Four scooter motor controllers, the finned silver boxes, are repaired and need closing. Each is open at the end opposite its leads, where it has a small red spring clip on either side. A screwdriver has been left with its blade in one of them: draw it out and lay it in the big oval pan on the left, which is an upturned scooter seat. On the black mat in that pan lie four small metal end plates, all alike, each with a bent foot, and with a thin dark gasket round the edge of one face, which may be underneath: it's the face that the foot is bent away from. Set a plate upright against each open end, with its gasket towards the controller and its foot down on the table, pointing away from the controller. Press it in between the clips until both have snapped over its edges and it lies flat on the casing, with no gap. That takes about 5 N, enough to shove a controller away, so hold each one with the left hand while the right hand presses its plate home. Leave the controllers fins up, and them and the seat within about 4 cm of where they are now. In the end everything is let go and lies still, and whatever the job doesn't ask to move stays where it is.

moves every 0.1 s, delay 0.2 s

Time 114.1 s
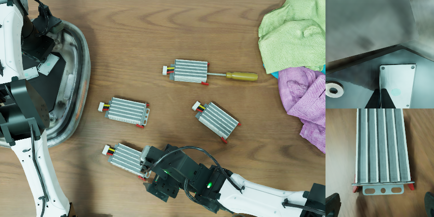C571 R495719280441576526542501591083 L419703354500600499588500453002

L498486502503500501499
L499478501505500501499
L499467502508500502499
L499469501508500502499
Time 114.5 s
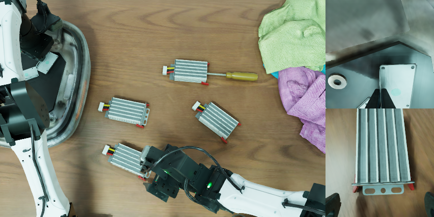C571 R495719280441576526542501591083 L419700354500600500588500453002

L499468501508500502499
L499473501507500502499
L499480500505500501499
L499484500504500501499
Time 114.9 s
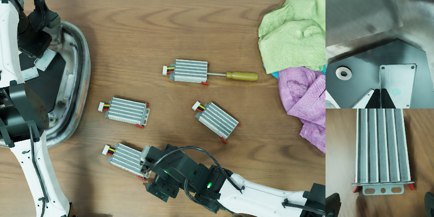C571 R495719280441576526542501591083 L419696354499600504588502453002

L499485500504500501499
L499485501504500501499
L499485500503500501499
L499486500503500501499
L499489501503500501499
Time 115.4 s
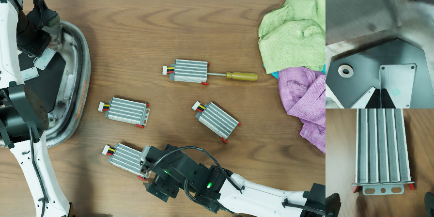C571 R495719280441576526542501591083 L419695354499600505588503453002

L499493501
hold
L499502500
L500503500
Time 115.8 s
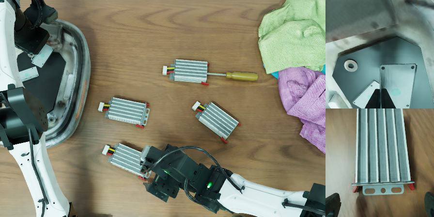C571 R495719280441576526542501591083 L419691354498600508588505453002

L500503500
L500503500
L499503500
L499503500
L500503500
L500503500
L500503500
R500492500 L499490500503500501499
R500484501499501500500 L499476500507500502499
R496467505498504502507 L500475499506500501499
R489450511498506506507 L500477498506500501499
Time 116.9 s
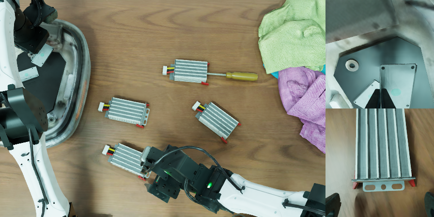C571 R496720279443578525542501591083 L419690354498600509588506453002

R484440516497509510500 L500483499504500501499
R484439517496511511500 L501489498
R485441515493512510500 L501492499
R486442514492513510500 L501493500
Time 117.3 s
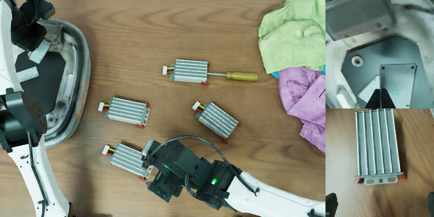C571 R497710280446580525547505588089 L419686355497599513588509453002

R486451512494511510500 L500494500
R487451512493512510500 L500494499
R490450512491513509500 L500494499
R488444514491514510500 L500494499
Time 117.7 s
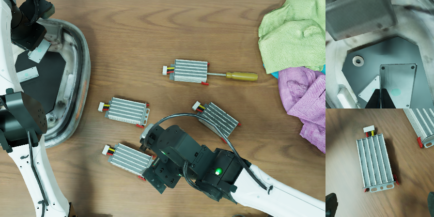C571 R496697284446580525557513581089 L419685355497599513588509453002

R487451516489516512500 L500494499
R487461517487519512500 L500495499
R489478517484521510500 L502496499
R489487517483521509500 L503498498502499500499
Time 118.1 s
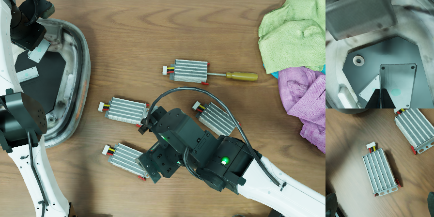C571 R494683288444579526567524570089 L419685355497599514588509453002

R489491517482522510500 L512501490504494501499
R489491517482522510500 L521503484506490501499
R490491516483521510500 L533504475507485500499
R490490516484520510500 L539504474508482499499
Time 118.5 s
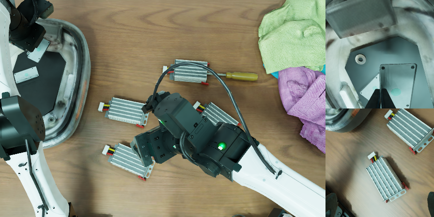C571 R493681293445579525578539549089 L420683353495598519589513456002

R491491512487516508500 L531507477506483499499
R490490513487516508500 L529509478507482497499
R490490514487517508500 L529512477508480496499
R491491513489515507500 L525512479506483496499
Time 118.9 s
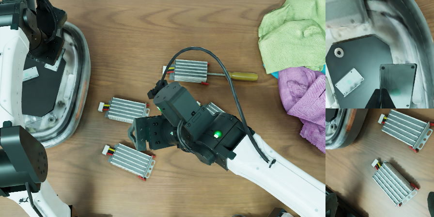C571 R492681297445580524583549527089 L432681346492595530593518469002

R491492513488516507500 L527510479507482494499
R491492515487517508500 L528511479509481493499
R491491513489514507500 L523512481506484494499
R491492514488515507500 L525510480507483492499
